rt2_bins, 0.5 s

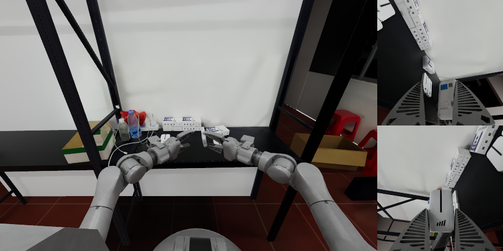R 399 -31 150, 68 73 -10, 8 -20 -98, 61. L 416 56 140, 81 -57 -14, -1 -25 97, 75. Base. Camera -241 27 557, 89 4 -46, 5 -100 -1

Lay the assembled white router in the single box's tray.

0 98 112 128 70 109 150 139 122 150 122 198 127 108 34 128 128 128
